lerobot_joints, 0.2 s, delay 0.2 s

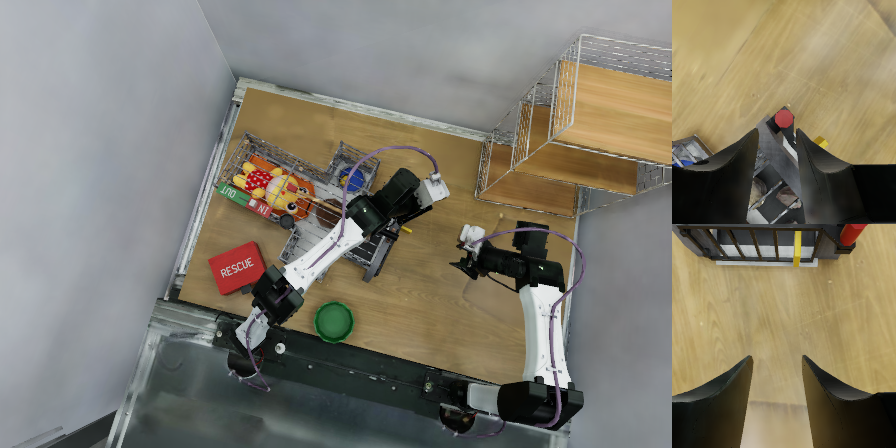R joints 3 99 84 -60 -47 -70, 351 -188 156, 14 74 -66, 98 -19 -2, 45. L joints -35 125 115 -32 15 14, 456 -51 156, 44 -62 -65, -82 -58 0, 33. Camera 172 93 1117, 19 4 -98, 23 -97 0
{"right_j1.pos": 2.8, "right_j2.pos": 99.0, "right_j3.pos": 83.7, "right_j4.pos": -60.3, "right_j5.pos": -47.3, "right_j6.pos": -69.9, "right_grip.pos": 54, "left_j1.pos": -35.3, "left_j2.pos": 125.0, "left_j3.pos": 115.0, "left_j4.pos": -32.4, "left_j5.pos": 14.9, "left_j6.pos": 14.1, "left_grip.pos": 41}

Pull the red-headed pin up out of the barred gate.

{"right_j1.pos": 2.8, "right_j2.pos": 99.0, "right_j3.pos": 83.7, "right_j4.pos": -60.3, "right_j5.pos": -47.3, "right_j6.pos": -69.9, "right_grip.pos": 54, "left_j1.pos": -36.0, "left_j2.pos": 127.8, "left_j3.pos": 116.8, "left_j4.pos": -30.5, "left_j5.pos": 14.2, "left_j6.pos": 13.0, "left_grip.pos": 40}
